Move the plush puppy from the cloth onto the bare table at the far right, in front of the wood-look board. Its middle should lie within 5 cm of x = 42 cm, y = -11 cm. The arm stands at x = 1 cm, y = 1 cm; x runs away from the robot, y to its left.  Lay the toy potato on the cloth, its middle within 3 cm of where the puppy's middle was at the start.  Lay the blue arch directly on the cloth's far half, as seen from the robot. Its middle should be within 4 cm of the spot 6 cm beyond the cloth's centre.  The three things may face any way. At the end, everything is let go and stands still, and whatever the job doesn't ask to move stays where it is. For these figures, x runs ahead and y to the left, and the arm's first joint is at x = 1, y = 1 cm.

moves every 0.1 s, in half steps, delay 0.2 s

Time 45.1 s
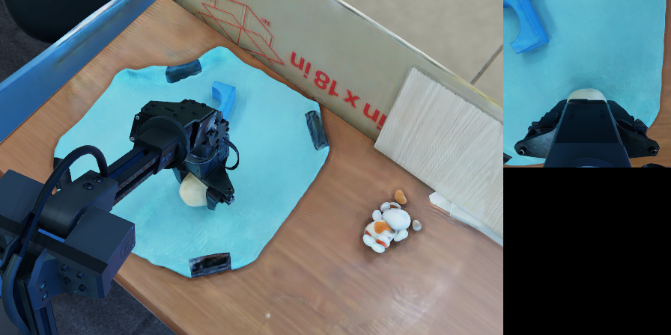C564 R483706340499600499427500568044

R500512500
R500508500
R500502502502498500514
R500498502502498500513
R500498502502498500511
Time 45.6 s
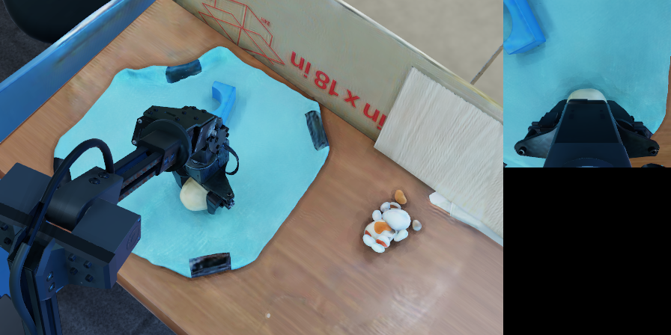C564 R483709340499600499427500568045

hold
hold
hold
hold
hold
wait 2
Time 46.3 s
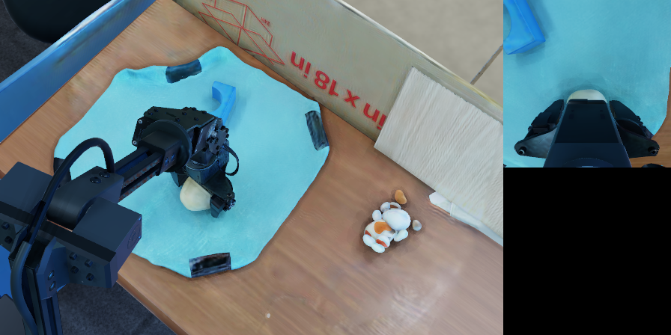C564 R483709340499600499427500568056

hold
R500474500
R502448500
R502424500
R500408500
R499400494
R495402485
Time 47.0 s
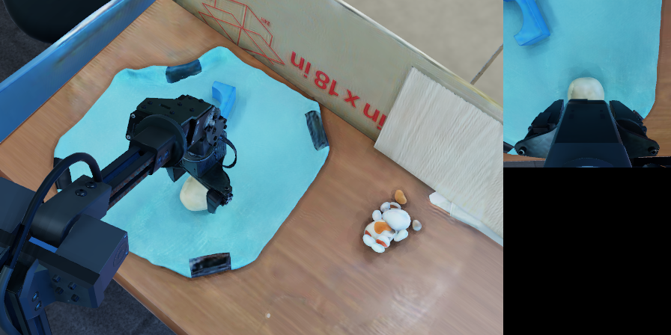C564 R483700338497600497426500568056

R496440490
R502476498
R502494500
hold
hold
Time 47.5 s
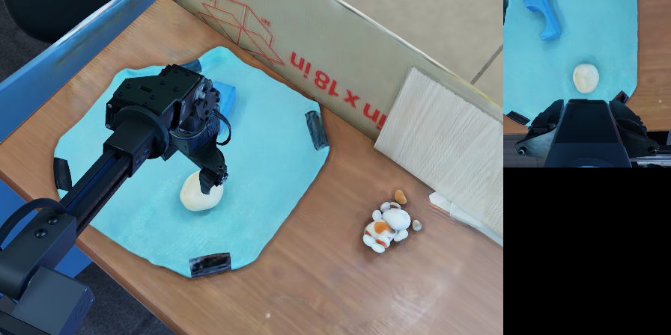C564 R482685337499600500426499567056

hold
hold
hold
hold
hold
hold
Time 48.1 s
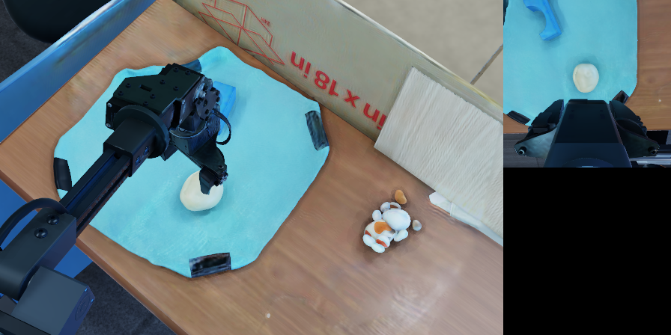C564 R482685337498600499426499567056

hold
hold
hold
hold
hold
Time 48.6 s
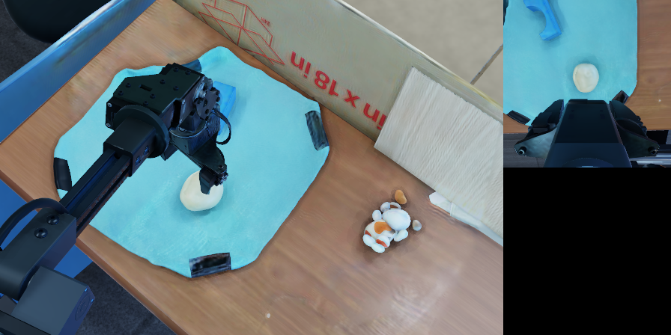C564 R482685337498600499426499567056

done
